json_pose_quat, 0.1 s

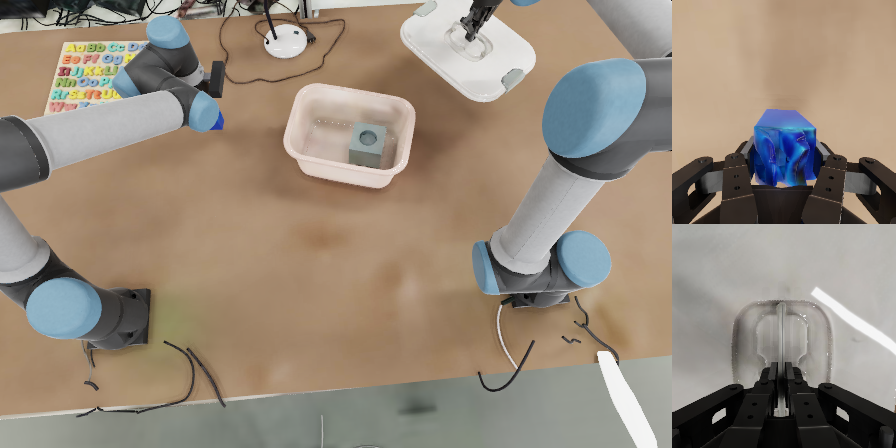R 595 -422 243, 0 1 -100, 59 -81 -1, 5. L 525 287 99, -1 1 -100, -99 10 1, 41. Camera -154 -15 1024, 33 -2 -94, -9 -100 -1
{"right": {"position": [0.595, -0.422, 0.243], "rotation": [0.003, -0.951, -0.308, 0.000], "gripper": 0.005}, "left": {"position": [0.525, 0.287, 0.099], "rotation": [0.002, 0.670, -0.742, -0.006], "gripper": 0.041}}

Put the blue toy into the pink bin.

{"right": {"position": [0.595, -0.423, 0.243], "gripper": 0.000}, "left": {"position": [0.527, 0.286, 0.109], "rotation": [0.001, 0.671, -0.742, -0.003], "gripper": 0.001}}
